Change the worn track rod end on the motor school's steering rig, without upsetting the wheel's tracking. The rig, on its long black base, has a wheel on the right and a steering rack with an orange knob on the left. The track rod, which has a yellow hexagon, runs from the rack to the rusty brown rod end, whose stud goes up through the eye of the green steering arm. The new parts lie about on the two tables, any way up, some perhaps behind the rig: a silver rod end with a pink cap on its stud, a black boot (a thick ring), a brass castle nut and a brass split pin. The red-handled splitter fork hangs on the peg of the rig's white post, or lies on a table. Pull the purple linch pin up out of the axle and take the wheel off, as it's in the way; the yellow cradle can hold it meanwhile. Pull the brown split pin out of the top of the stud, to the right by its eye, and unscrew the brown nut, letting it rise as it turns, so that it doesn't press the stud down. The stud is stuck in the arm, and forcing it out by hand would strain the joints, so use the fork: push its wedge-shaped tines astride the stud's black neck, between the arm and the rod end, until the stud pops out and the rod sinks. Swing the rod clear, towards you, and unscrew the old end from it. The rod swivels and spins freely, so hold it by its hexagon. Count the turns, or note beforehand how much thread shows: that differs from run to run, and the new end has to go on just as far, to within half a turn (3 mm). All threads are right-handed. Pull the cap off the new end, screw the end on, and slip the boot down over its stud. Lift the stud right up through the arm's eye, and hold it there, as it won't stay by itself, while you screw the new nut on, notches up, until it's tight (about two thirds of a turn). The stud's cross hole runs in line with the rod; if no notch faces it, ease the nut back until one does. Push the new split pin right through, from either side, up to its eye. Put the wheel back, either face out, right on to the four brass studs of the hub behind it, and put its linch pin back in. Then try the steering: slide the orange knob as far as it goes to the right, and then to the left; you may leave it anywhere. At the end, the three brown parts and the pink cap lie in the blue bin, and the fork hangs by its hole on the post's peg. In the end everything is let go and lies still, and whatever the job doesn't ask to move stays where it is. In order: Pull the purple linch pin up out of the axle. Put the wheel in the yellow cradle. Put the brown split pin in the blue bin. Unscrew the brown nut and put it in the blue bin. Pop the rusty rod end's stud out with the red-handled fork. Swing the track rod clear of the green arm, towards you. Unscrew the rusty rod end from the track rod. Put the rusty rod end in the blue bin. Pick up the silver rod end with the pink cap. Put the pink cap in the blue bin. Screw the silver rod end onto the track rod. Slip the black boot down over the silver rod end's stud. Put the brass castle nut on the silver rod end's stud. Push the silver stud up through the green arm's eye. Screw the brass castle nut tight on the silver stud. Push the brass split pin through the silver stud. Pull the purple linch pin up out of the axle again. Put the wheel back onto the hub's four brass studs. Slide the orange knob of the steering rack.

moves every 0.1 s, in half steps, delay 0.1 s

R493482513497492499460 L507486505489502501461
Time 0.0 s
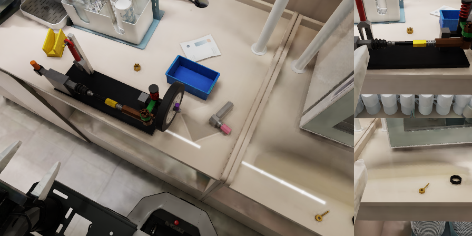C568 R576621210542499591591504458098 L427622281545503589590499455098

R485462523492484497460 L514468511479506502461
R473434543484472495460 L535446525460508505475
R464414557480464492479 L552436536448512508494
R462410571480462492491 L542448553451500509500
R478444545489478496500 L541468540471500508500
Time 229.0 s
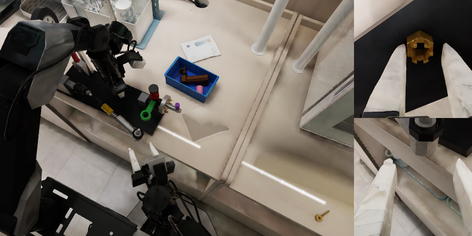C568 R474667297458523588590523537047 L455669343500600500551500414021

L501500502500500500479
L501500502500500500479
L500500500500500500479
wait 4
L500484500
R498500501 L501468502
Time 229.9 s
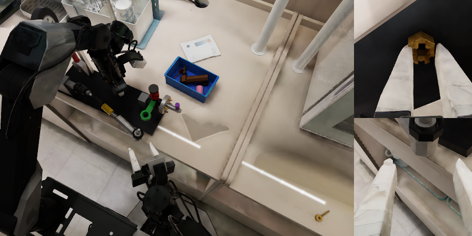C568 R474667297458523588590523537047 L455668343500600499551499414022

R497500499 L504448500500494500490
L507434501502488499490
L514440493502468499490
L521452485503450501490
L524462477501442502490
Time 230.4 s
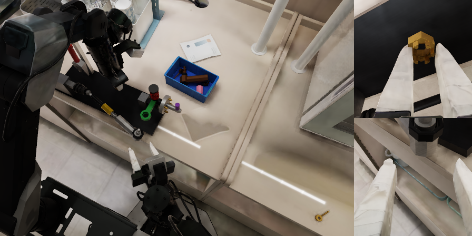C568 R474667298458523588590523537047 L456657342499600498569499428022

L524464477500440500490
L522466477500440500490
L522468477498440501490
L523470475498438501490
L524470477501438502490
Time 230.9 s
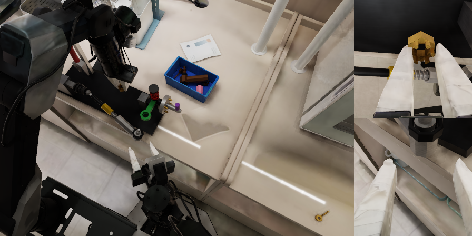C568 R474667298459523588590523537047 L462650336499600496598500478022

L524472477501440502490
L524472477501440502490
L523474475501440502490
L523476475501440502490
L523478475501440502490
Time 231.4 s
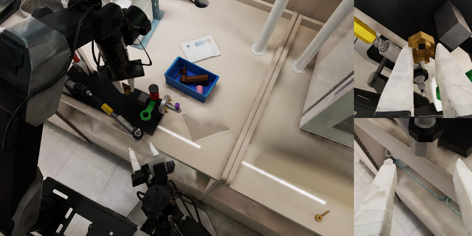C568 R474667298459523588590523537047 L467644330499600495594502535021

L522480477503438501490
L522480477503438501490
L523480475501440502490
L523482475501440502490
L523484475502438504490
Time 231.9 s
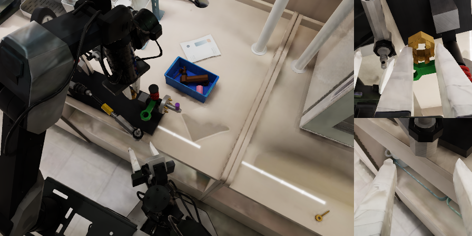C568 R474667298459523588590523537047 L472640324500600496559503581021

L523486475502438504490
L523488475504440503490
L521490476504440503490
L521492476504440503490
L521492476504440503490
